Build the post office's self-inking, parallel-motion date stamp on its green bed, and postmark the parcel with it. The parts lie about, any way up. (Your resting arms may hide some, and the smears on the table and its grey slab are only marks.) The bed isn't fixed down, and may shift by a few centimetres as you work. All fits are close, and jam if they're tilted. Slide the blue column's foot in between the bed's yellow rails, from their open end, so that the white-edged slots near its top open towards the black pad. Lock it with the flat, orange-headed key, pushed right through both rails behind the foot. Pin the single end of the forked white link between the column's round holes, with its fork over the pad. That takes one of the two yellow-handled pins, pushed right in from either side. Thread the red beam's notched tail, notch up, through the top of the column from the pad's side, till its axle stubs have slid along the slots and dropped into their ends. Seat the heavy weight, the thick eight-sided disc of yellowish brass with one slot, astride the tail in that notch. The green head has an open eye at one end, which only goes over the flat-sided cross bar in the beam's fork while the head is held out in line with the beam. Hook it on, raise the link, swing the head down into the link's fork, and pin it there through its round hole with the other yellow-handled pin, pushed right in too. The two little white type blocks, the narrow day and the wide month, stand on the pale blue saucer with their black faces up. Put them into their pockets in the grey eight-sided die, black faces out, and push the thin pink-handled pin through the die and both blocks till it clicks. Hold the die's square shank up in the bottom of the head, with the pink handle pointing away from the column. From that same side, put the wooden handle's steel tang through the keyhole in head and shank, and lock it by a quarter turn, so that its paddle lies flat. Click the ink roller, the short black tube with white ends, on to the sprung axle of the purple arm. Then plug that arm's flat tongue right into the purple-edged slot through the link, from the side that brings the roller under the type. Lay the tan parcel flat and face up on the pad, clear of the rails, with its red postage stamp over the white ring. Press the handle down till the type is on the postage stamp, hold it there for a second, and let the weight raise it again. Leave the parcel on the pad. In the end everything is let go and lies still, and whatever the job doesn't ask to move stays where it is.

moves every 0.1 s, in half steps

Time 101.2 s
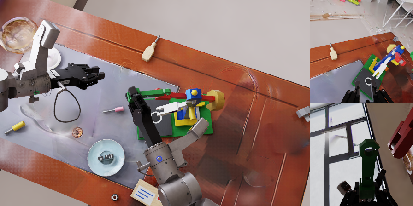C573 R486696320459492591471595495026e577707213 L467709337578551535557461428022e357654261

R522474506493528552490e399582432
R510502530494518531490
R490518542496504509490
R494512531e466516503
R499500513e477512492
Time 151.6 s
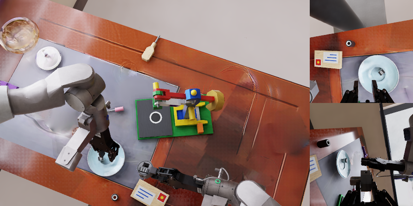C573 R498740276407522528486406530021e600679206 L467750288503592461416523549027e388674296

L473522507540578487500e499490502
L474522503538576486500e488494495
L471520501534570489500
L473518499530564490500
L482514494523550492500
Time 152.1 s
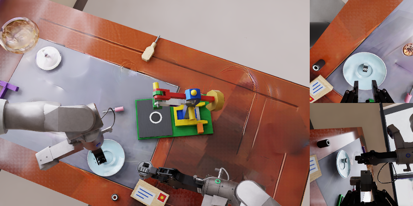C573 R498740276407522528486406530021e600679206 L461757290500600494463505593027e385672295

L477508500520542497500
L485502498508522500500
L495498495
hold
hold
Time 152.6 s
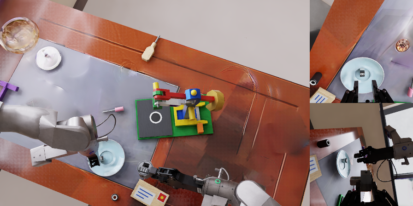C573 R498740276407522528486406530021e600679206 L459758290500600500476500597027e385666296

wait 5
L504514499501500498500
L508530498501502498500
L506540492
L504540493498502501500e521494515
L500534494e521482517
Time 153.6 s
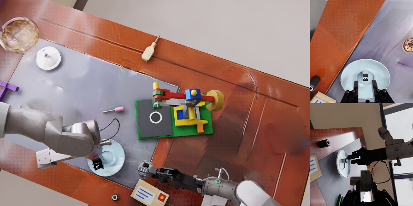C573 R498740276407522528486406530021e600679206 L461765289502600500478500598027e387668298

L495526503
L497526503
L498526501
L497520497e518482514
L497514497e519474516
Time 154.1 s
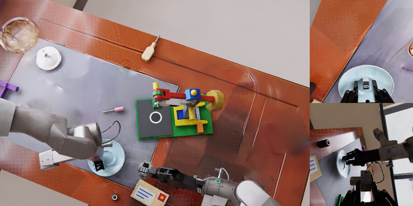C573 R498740276407522528486406530021e600679206 L461770289502600501478500598027e390666300

L497504503502500501474
L499502502500500500474
L500500500500500500486
L499502502500500500490
L498502501500500500490
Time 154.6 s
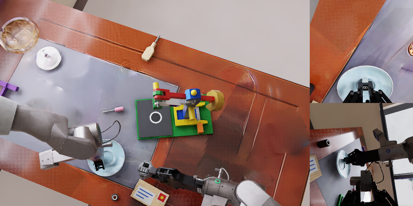C573 R498740276407522528486406530021e600679206 L461771290501600501479499598011e391664301

L498502501500500500490
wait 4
L498484499
L498466499
L506446500499502498490
L513436503499504498490e502448508
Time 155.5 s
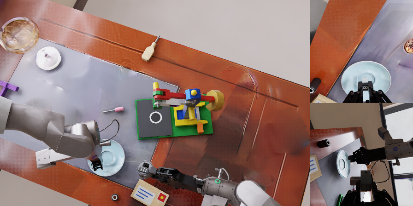C573 R498740276407522528486406530021e600679206 L460763289501600499479501598011e390661300

L531420500497512495490e511436511
L543410499494520491490
L553398496491524490490
L557390497493526487490e520438507
L571398496490530484490e534438512
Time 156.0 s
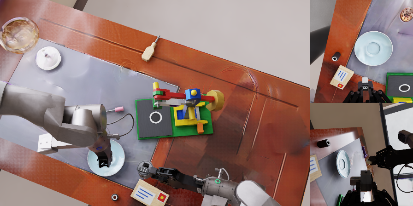C573 R498740276407522528486406530021e600679206 L472740286508599488499512599011e394647303

L579410494488536485490
L585450492486538485490
L588484489485538483490
L567502486487530489490e574466515
L549506491490522492490e565468510
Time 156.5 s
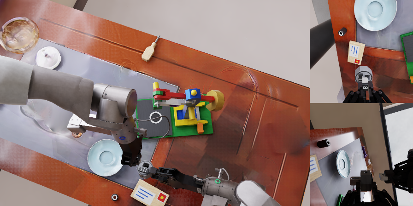C573 R498740276407522528486406530021e600679206 L492731282515595471532523592011e409639307

L525504502497510497490
L507502504
hold
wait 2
L504504499
L508510498
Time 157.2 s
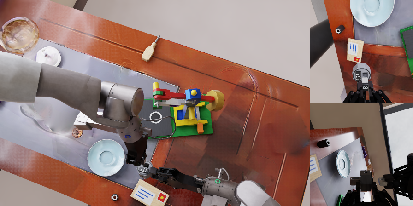C573 R498740276407522528486406530021e600679206 L494732282515594471534523591011e413637307

L507510496
L507510496498500501490e517492502
L509510496e521490501
L504510501
L504510499
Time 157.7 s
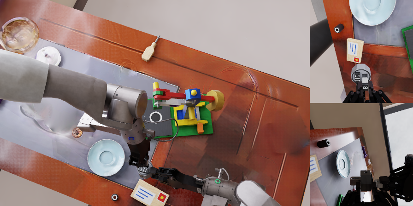C573 R498740276407522528486406530021e600679206 L496734281515594470534523591011e416637308

L503512497
L501510496
L501508496
L501506496
L501506496e510492499
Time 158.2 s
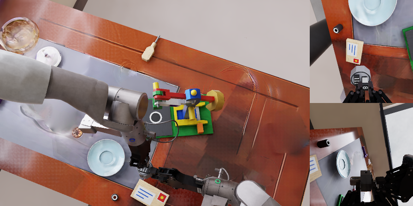C573 R498740276407522528486406530021e600679206 L496736281515594470534524591011e417638308

L501506496e512490499
L500506500
L501508498
L503512497
L501508496
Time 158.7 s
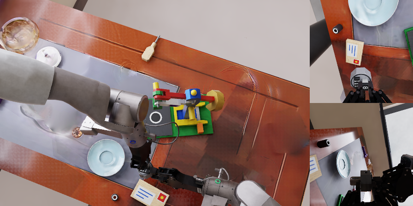C573 R498740276407523528486406530021e600679206 L496738280515594470534523591011e418637308

hold
hold
hold
L502500499498500501514
L502500499498500501508
L500502500500500500505
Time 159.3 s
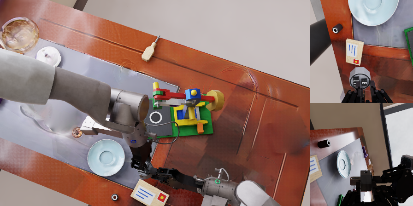C573 R498740275407523528486406530021e600680206 L496738280515594470534524591019e418637308

hold
hold
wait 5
L497482505
L495462512
L490458534504496499500
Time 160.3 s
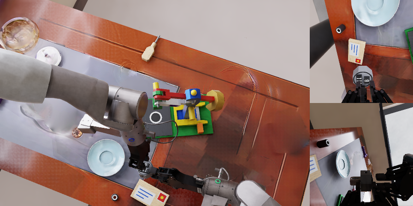C573 R498740276407522528487406530021e600680206 L495735281514594469534525591018e416636307

L486466547505492497500
L471508572509482494511
L462544591513474493511
L448566601513468493507
L448570607514466490500
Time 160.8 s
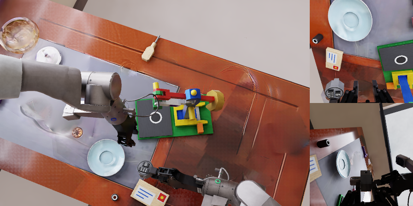C573 R498740276407522528486406530021e600680206 L486742302526595482517514598028e403638305

L444572610514464492500
L444572610513466493500
L450566600513468493500
L452560593513470493500e463550487
L463544570509478496500e472544489
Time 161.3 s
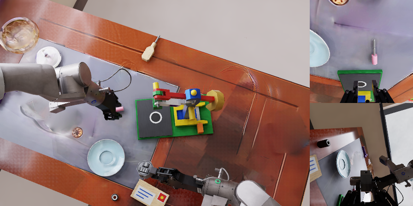C573 R498740276407522528486406530021e600680206 L474759326534594501491502600028e392649302

L473534555505482497500
L490514532503492497500
L496502516
L502496508
L502496506
L502496506
L502496506
L502496506
L502496506
L502496506
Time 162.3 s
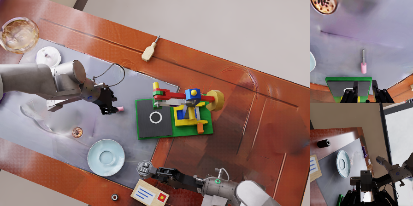C573 R498740276407522528486406530021e600680206 L471762331535593505486500599028e391652301

L501498504
hold
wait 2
L509512502
L517526502
L520534497
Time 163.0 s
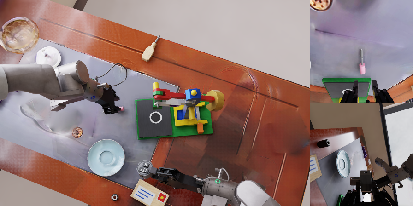C573 R498740276407522528486406530021e600680206 L474765332536593506486500599028e393654302

L519536495
L516532498
L512528497
L508524500
L508524498
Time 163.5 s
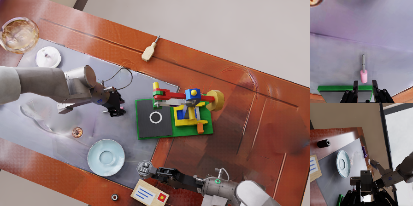C573 R498740276407522528486406530021e600680206 L477772332536593505486500599028e397657304

L506518498
L506512498
L504504499499498498472
L502502499499498498472
L499502498500500500484
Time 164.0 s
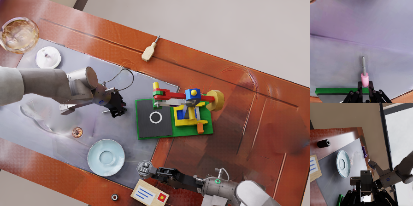C573 R498740276407522528486406530021e600680206 L478773332536593506485500599012e398659305

L499502498500500500489
L499502498500500500489
L499502498500500500489
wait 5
L499482498
L499462498
L512444491488488495490
L525440479478478489490
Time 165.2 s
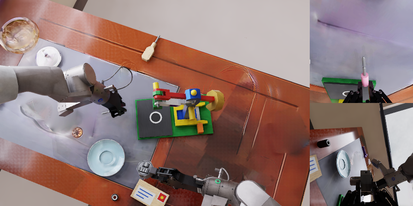C573 R498740276407523528486406530022e600680206 L479767329538593502479506598012e396657304

L542448462462464483490
L553456449449450478490
L554462444444444476490
L553464442444444476490
L554466438442444476490
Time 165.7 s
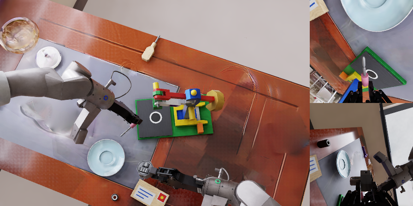C573 R498740276407523528486406530022e600680206 L492755315560578483446556563012e390661300

L555464436441444474490
L547468442446450477490
L541472446453456479490
L532478458465466484490e480530478
L524484465472476489490e485528481
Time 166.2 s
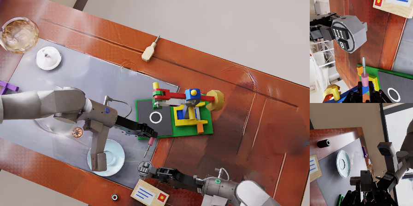C573 R498740276407523528486406530022e600680206 L504748302580557483443582509012e384668295

L514490484486488493490
L505496495
L503496503
L503496503
L503496503
L503496503
L503496503
hold
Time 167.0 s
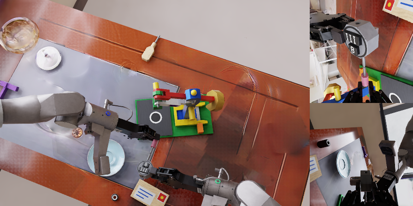C573 R498740276407523528486406530022e600680206 L505747301581555483444583504012e383670294

hold
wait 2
L503500495498500501490
L506498492
L504498493
L500498494
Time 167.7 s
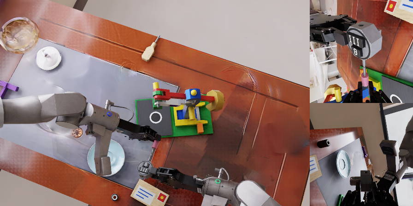C573 R498740276407523528486406530022e600680206 L506747300581555482444583504012e384670294

L498498494
L496498493
L496500493
L496500493
L493500489
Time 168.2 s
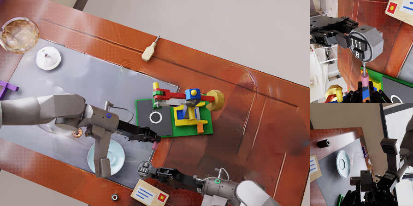C573 R498740276407522528486406530022e600680206 L505746299582555483444583504012e383670294

L493500483
L494500487
L494498485
L494498485
L496498486
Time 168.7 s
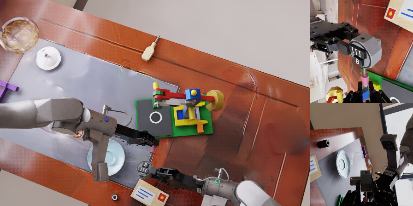C573 R498740275407522528486406530022e600680206 L504746296581555483444583504012e381669293

L495498489
L494498485
L496498486
L494498487
L494498487
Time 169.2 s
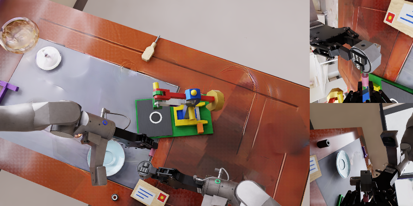C573 R498740276407522528486406530022e600680206 L503745294581555483444583504012e380669292

L495498489
L496498485
L495498481
L494498479
R503502503 L500500500500500500490
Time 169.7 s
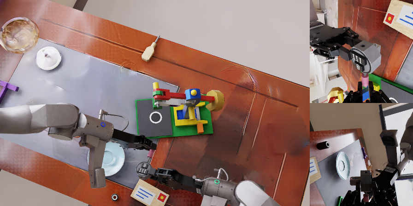C573 R497739275406522527487406530022e600680206 L502745293582556484444583504012e378668291

R505502505 L500500500
R505502505
R503502503
R503502503
R503502503 L499500496496500501490
R505502503 L499502496494500500490
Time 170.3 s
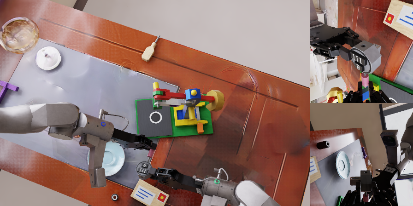C573 R498740275406522528487406530022e600680206 L502745293581556484444583503012e379668291

R505502503 L499502496
hold
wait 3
L499500496
L496500491
L495498489
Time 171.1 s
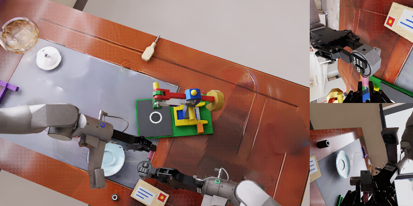C573 R498740275407522528487406530022e600680206 L502745292582555483445583501012e378668291

L495498489
L495498489
L495498489
L496498493
L496498491
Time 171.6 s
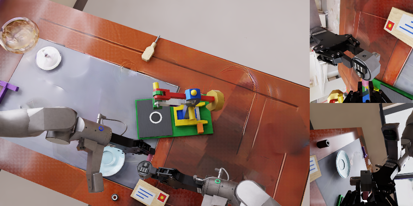C573 R498740276407522528487406530022e600680206 L501744289582555483444583501012e377668290

L496500493
L496500491
L496500493
L496500493
L498500494
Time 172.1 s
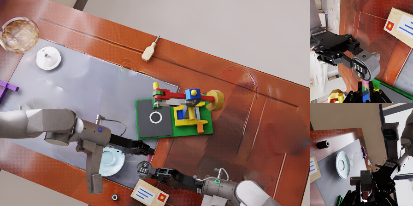C573 R498739275406522528487406530022e600680206 L501744289582555483445583501012e377668289

L500500500
hold
hold
hold
hold
L500500500500500500514
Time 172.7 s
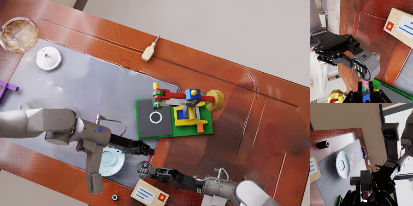C573 R498740275407522528487406530022e600679206 L501744289582555483444583501013e377668289

L500500500500500500508
L500500500500500500505
R493492496
R493492496
R493494498
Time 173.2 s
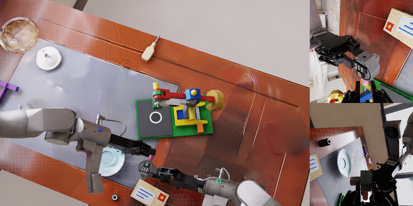C573 R499740276407523529486406530022e600679206 L501744289582555483444583501020e376667289

R495496497
R495496497
R495496497
R495496497
R496496499
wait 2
L484488502
L467478507
L460476521497492497500
L461478533492484494500
L475500561476464488526
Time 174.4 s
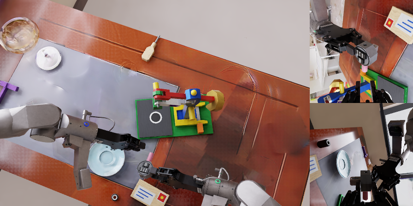C573 R498740276407523528486406530022e600679206 L494739294586550488449585491024e371665284

L492522587462448483526
L493542599456440481517
L496544600453436479500
L493548599453436479500
L497544598455436479500e521554501
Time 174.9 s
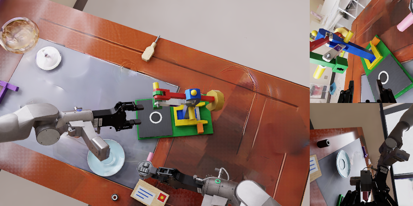C573 R498740276407523528486406530022e600679206 L492747322591534523488576436045e374673285

L498542600453436479500e525558500
L498538600452436475500
L499538599455436477500
L501538599455436477500
L503534598456436476500
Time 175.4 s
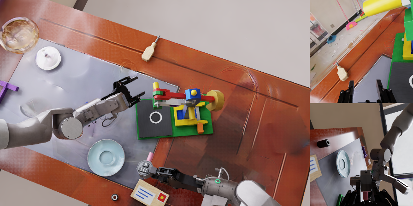C573 R498740276407523528486406530022e600679206 L491758349572535560548538421045e383686286

L502534601456436476500
L504530594459440478500e556556500
L505524590463444479500e560552499
L502518570471456483500
L502512553480468489500
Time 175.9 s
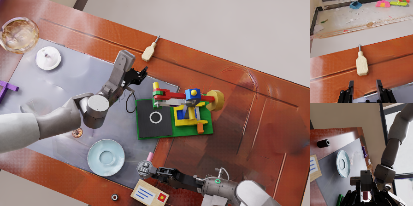C573 R498740276407523528486406530022e600679206 L490766370545549575585503447045e396697288

L502504531490484494500
L503496512
L501496504
hold
hold
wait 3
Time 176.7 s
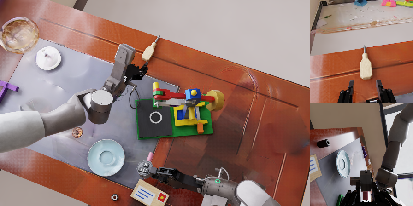C573 R498740276407523528486406530022e600679206 L491766372543550575587500450045e400698288

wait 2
L509508510
L518518520
L521520523502500499500
L519518524
L514516521
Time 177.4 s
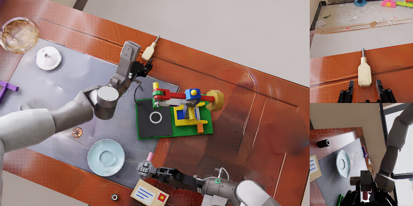C573 R498740276407523528486406530022e600679206 L495770377543550575587500450045e406700289

L512512522
L510512520
L511512518
L507508513
L504504507
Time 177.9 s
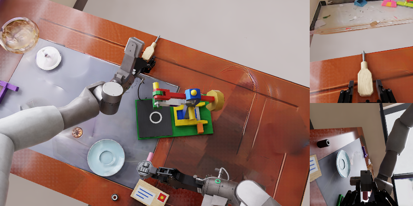C573 R498740276407523528486406530022e600679206 L497772381543550575587500451045e411701290

L501502504502500499471
L502500499502500499471
L501502498500500500481
L501502498501500502487
L501502498501500502487
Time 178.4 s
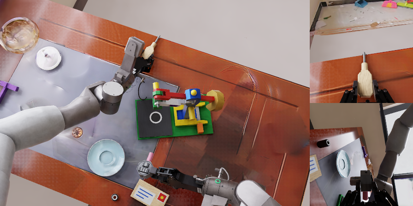C573 R498740276407523528486406530022e600680206 L497772382543549576587500451030e411701290

L501502498500500500487
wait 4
R501500504490506509490 L499482498
R503502510482512519490 L499462498
R504508509474516526490 L481452499511506511490
R503512510468520529490 L462452498521510523490
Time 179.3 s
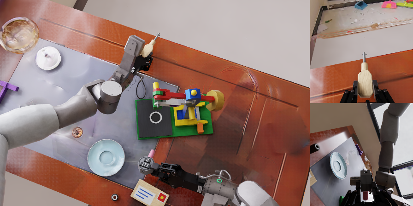C573 R499739279407512535505410544022e599682206 L495765381542548577585508449030e406698291

R503512510467520532490 L436468484536518542490
R502512508466518534490 L425476474550526555490
R503512510465516532490 L424480454553532558490
R502512508465516532490 L433470441557534559490e428474478
R502512508465514532490 L448458423559536553490e428474471
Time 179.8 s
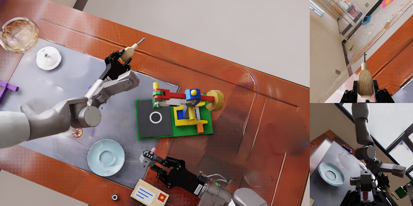C573 R500739283413497549539434565022e596688207 L479755371545527585551570451030e390690289

R502512506465514532490 L460458403556538547490
R502512508467512532490e486524493 L474456387552540540490
R500512506466512534490 L485452380550540532490
R501510510466512534490 L494454377544540526490
R499510504466510534490 L496456377539538521490
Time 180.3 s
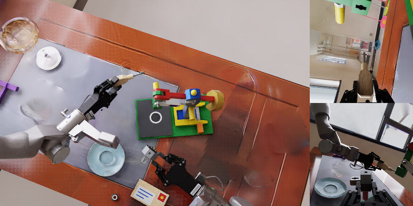C573 R501740286421489561561469573022e593693207 L475744344567508574513597478030e377682284

R500510506468510535490 L497460389532532512490e461474471
R499510504468510535490 L497464402527526507490e468480471
R497512505468508535490 L497474426518518506490
R497510505469508537490e485520491 L497482443514514505490
R498508507470508537490e486524485 L498488469507508502490
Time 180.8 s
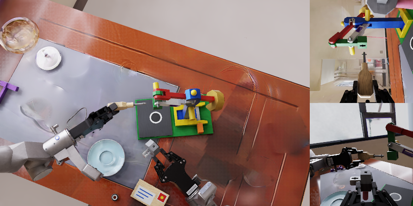C573 R503742290435483574572518568021e589697208 L475735321582498557502600499030e370677279

R502508508471510539490 L498496492
R498506507471510539490
R495506505471510539490
R497506503473510540490e480528464
R497506503473510540490e476534450
